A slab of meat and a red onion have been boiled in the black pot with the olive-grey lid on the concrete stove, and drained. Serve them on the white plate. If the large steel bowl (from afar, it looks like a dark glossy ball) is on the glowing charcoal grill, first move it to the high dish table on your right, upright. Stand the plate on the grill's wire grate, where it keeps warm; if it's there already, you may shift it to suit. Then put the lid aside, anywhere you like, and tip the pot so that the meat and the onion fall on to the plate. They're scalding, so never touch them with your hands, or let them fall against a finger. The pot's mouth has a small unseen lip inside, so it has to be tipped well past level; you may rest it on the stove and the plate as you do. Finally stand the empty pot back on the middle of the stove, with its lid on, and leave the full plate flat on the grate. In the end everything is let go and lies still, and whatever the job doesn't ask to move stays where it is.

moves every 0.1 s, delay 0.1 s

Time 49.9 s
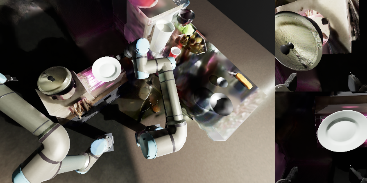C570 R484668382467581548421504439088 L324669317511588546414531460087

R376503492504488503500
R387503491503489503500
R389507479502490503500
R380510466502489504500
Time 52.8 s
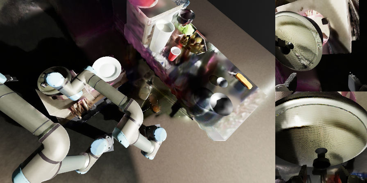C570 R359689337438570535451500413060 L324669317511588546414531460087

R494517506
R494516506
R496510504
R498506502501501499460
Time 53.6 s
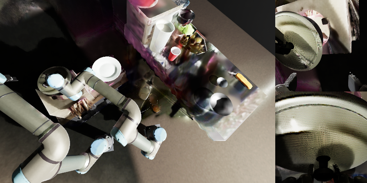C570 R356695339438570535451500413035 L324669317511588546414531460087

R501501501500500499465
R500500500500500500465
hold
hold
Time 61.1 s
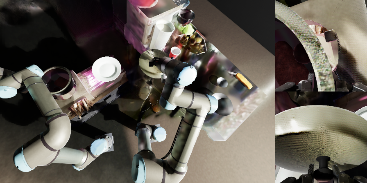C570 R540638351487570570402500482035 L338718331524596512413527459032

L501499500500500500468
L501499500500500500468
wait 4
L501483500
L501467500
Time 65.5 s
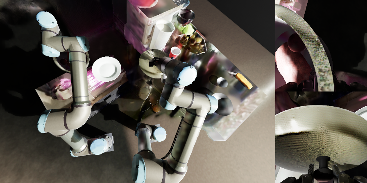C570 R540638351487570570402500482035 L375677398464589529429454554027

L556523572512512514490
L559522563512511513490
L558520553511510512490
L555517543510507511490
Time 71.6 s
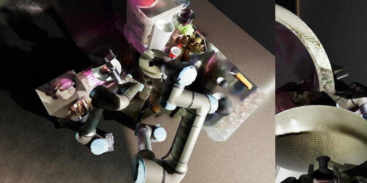C570 R540638351487570570402500482035 L449693390451435558541424450028

L506504496502500503490
L506504496502500503490
L506503497502500503490
L505502497
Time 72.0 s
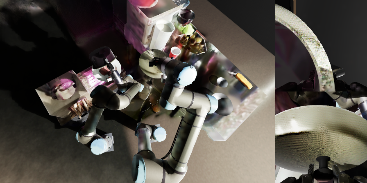C570 R540638351487571570402500482035 L451694388453432556543427447028

L504502497501500502490
L504502497
L504502498501500502490
L505502498
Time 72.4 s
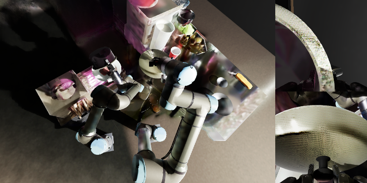C570 R540638351487571570402500482035 L452695387453431555544428446028

L504502499501500502490
L503501498
L503501499501501502490
L503501498
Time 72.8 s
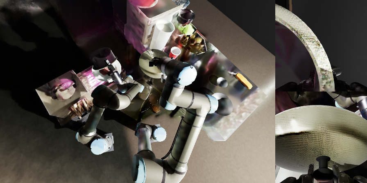C570 R540638351487571570402500482035 L453695386454430554545429445028

L504501498501501502490
L503502498501500502490
L504501499
L503501499501500502490
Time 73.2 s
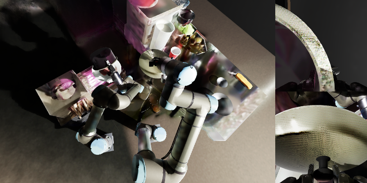C570 R540638351487571570402500482035 L453696385455428553545430444028

L503501499
L503501498
L502501499
L502501500
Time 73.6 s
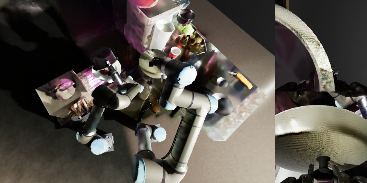C570 R540638351487571570402500482035 L454696385456427553546431444028

L502500501
L502500501
L502500501
hold
hold
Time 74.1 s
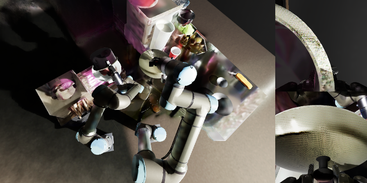C570 R540638351487571570402500482035 L454696385456427553546431444028

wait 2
L490491513494500496490
L480482526487500491490
L478481526487500490490
L484487517491500492490
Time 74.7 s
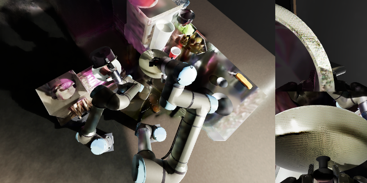C570 R540638351487571570402500482035 L450693390452435560542424451028

L489492511495500495490
L489491511494499495490
L489491511495499495490
L490491510495500495490
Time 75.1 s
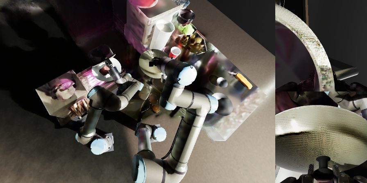C570 R540638351487571570402500482035 L446690395448444565536417458028

L489492510495500495490
L488493510495500495490
L488493511495499495490
L488493512495500495490
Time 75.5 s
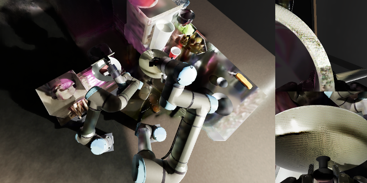C570 R540638351487571570402500482035 L443688400445452568531412464028

L489492512495500495490
L488493511495500495490
L490494508497499496490
L490494508497499497490
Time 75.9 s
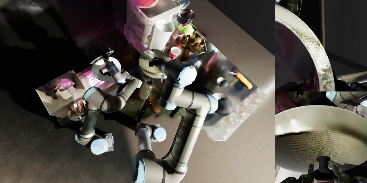C570 R540638351487571570402500482035 L439687404443460571526408470028

L490495509497500497490
L488495511496500496490
L488494511497500496490
L488494511497499496490
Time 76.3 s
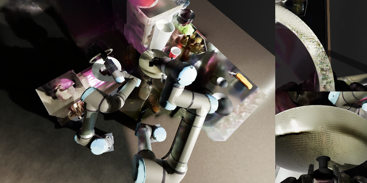C570 R540638351487571570402500482035 L436686408441466573523406474028

L488494511497500496490
L487494511497500496490
L488494511497500497490
L488493510495499496490
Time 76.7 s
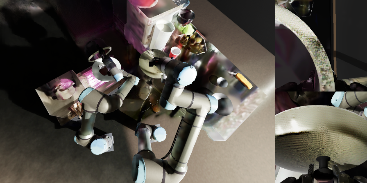C570 R540638351487571570402500482035 L432685412440472575519404479028

L488492509494499494490
L486491507493498493490
L486492508494499493490
L487492506495499494490
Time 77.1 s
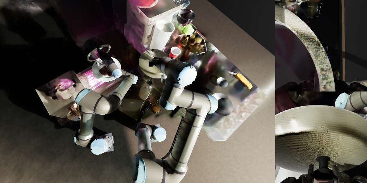C570 R540638351487571570402500482035 L429683416438482576513402487028

L488490499491498491490
L489487493487496489490
L489484487484495486490
L491484487485496485490
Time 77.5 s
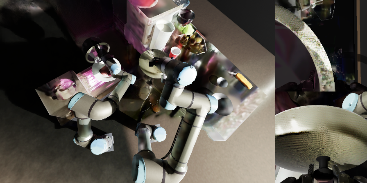C570 R540638351487571570402500482035 L425680417434500576501400501028

L492485484485496484490
L492485483485495484490
L493487481487495487490
L495488481489495488490
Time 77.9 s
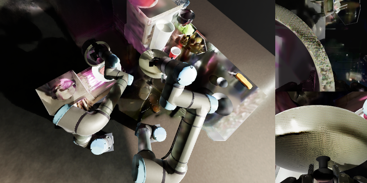C570 R540638351487571570402500482035 L423677412434527569482404520028

L497491483491496490490
L498491483492495490490
L499492483493495491490
L499493482493495490490
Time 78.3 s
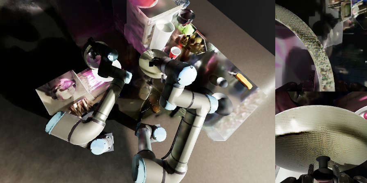C570 R540638351487571570402500482035 L423675406435545561468411531028

L499493486495497492490
L498493486495497493490
L499493485495496493490
L499493483494495492490
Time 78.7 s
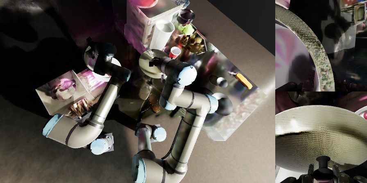C570 R540638351487571570402500482035 L423675401438556554457417537028

L499493485495496492490
L498493487495497493490
L498493488495497493490
L499494489496497494490
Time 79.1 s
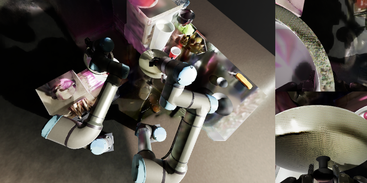C570 R540638351487571570402500482035 L423674395442567547447425541028

L499496491496497495490
L499497492496498496490
L499496494497498496490
L499496494497498495490
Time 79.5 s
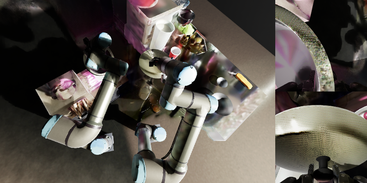C570 R540638351487571570402500482035 L424673392445573541441432544027

L499496495497497495490
L499496495496498495490
L499497496497498496490
L499496496497498496490
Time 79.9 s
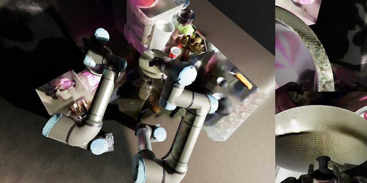C570 R540638351487571570402500482035 L424672390449578536436438545027

L499496496497497495490
L499495496496497493490
L499495497495497492490
L499495498495497491490
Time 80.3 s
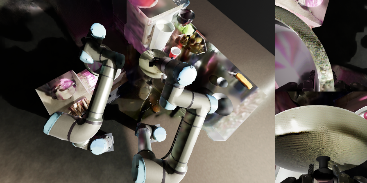C570 R540638351487571570402500482035 L424672388455584530430445546027

L500496499495497491490
L499496499495497491490
L500495499495497492490
L499495499495497492490
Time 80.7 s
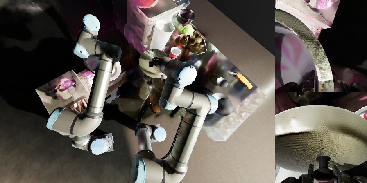C570 R540638351487571570402500482035 L425671387464591523423457547027

L500495499495497492490
L499496500494497492490
L499497500497498495490
L499498501
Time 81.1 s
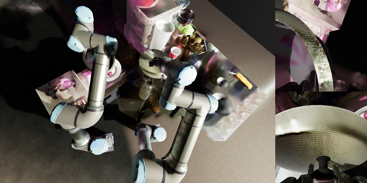C570 R540638351487571570402500482035 L425669387473595515417469547026

hold
L498496500
L498497500
L498497500
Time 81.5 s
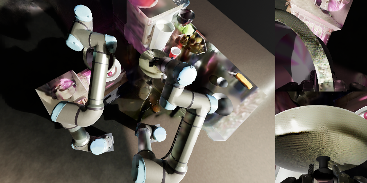C570 R540638351487570570402500482035 L425670387474595515417470546026

L499498500
hold
hold
hold
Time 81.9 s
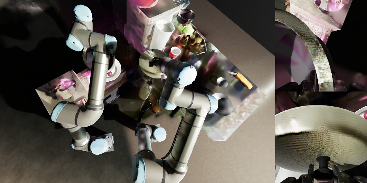C570 R540638351487570570402500482035 L425669387474595515417470546026

hold
L489500497499498499490
L459502488499492498490
L419505473498485497490
L384510455498479496490
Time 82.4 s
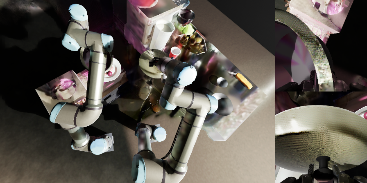C570 R540638351487570570402500482035 L417669385474596513414471542026

L367510437498475495490
L411508454499483496490
L415509445499482496490
L415510434499481495490
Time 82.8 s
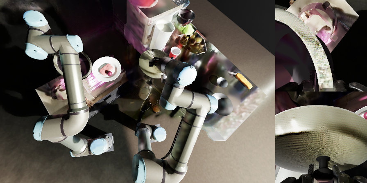C570 R540638351487570570402500482035 L378672366477597505405476519026

L392512409499475495490
L421509422500480495490
L453507448500487497490
L480504476500494498490
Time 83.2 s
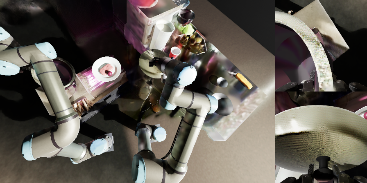C570 R540638351487570570402500482035 L347676338482598499402482494026

L496502495
hold
hold
hold
